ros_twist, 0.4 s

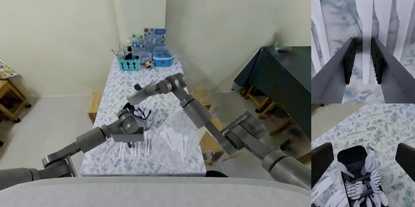R 658 124 249, 51 51 -69, 71 -71 0, 78. L 462 148 12, 0 0 -100, 4 -100 0, 19. Base. Head 0 49. Camera 61 2 868, 66 0 -76, 0 -100 0

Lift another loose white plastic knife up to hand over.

right_twist: {linear: {x: 0.000, y: 0.000, z: 0.000}, angular: {x: 0.00, y: 0.00, z: 0.00}}
right_gripper: {position: 0.079}
left_twist: {linear: {x: 0.003, y: -0.006, z: 0.000}, angular: {x: -0.01, y: -0.01, z: 0.00}}
left_gripper: {position: 0.000}
cmd_vel: {linear: {x: 0.000, y: 0.000}, angular: {z: 0.000}}
head: {pan: 0.00, tilt: 0.00}
